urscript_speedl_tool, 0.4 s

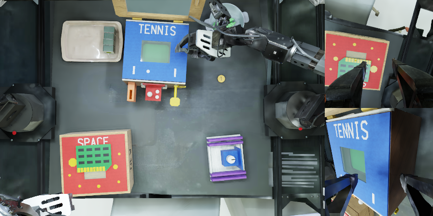R 85 736 192, -65 76 3, 76 65 -6, 64. L -255 596 -229, 2 96 -29, -96 -7 -27, 39. Camera 886, 2 100 3, 100 -2 0

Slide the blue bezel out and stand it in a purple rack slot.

speedl(in_tool([0.000, 0.000, 0.000, 0.00, 0.00, 0.00]), a=5) # right
rq_move(0) # right
speedl(in_tool([0.002, -0.008, 0.000, 0.00, -0.01, -0.01]), a=5) # left
rq_move(97) # left
